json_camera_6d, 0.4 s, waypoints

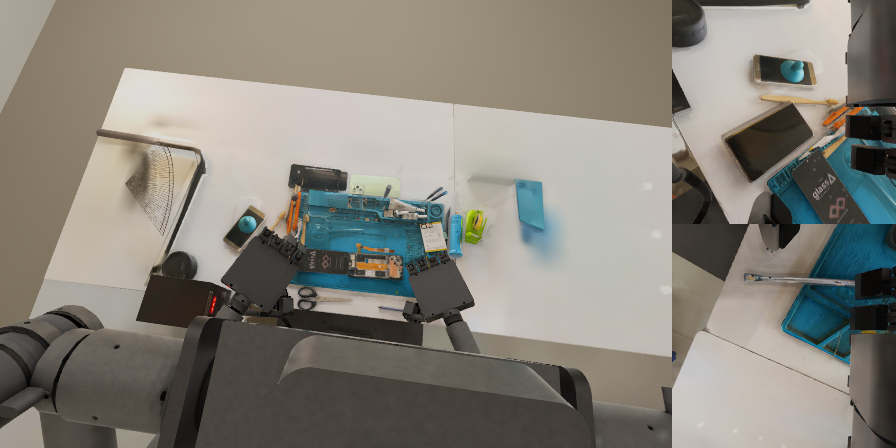R 251 209 980, 25 49 84, -48 81 -33, 72, tips -106 -35 153, -141 -109 146, -121 -131 149, -52 -80 42, -35 -101 41. L -150 125 888, -25 19 95, -10 -98 17, 76, tips -107 43 150, -142 125 146, -117 143 148, -47 84 40, -29 104 40. Camera 1035, 0 -30 -96
{"right": {"position": [0.251, 0.209, 0.980], "rotation": [0.844, 0.316, -0.434, -0.476, 0.815, -0.331], "gripper": 0.072, "thumb": [-0.106, -0.035, 0.153], "index": [-0.141, -0.109, 0.146], "middle": [-0.121, -0.131, 0.149], "ring": [-0.052, -0.080, 0.042], "little": [-0.035, -0.101, 0.041]}, "left": {"position": [-0.150, 0.125, 0.888], "rotation": [-0.964, 0.051, -0.262, -0.098, -0.981, 0.169], "gripper": 0.076, "thumb": [-0.107, 0.043, 0.150], "index": [-0.142, 0.125, 0.146], "middle": [-0.117, 0.143, 0.148], "ring": [-0.047, 0.084, 0.040], "little": [-0.029, 0.104, 0.040]}}

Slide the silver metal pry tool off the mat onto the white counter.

{"right": {"position": [0.255, 0.230, 0.973], "rotation": [0.847, 0.308, -0.434, -0.469, 0.817, -0.336], "gripper": 0.070, "thumb": [-0.106, -0.035, 0.153], "index": [-0.140, -0.108, 0.147], "middle": [-0.120, -0.131, 0.148], "ring": [-0.052, -0.080, 0.041], "little": [-0.035, -0.102, 0.040]}, "left": {"position": [-0.150, 0.125, 0.888], "rotation": [-0.965, 0.046, -0.260, -0.093, -0.981, 0.171], "gripper": 0.075, "thumb": [-0.107, 0.043, 0.150], "index": [-0.142, 0.125, 0.146], "middle": [-0.117, 0.143, 0.148], "ring": [-0.047, 0.084, 0.039], "little": [-0.029, 0.104, 0.039]}}
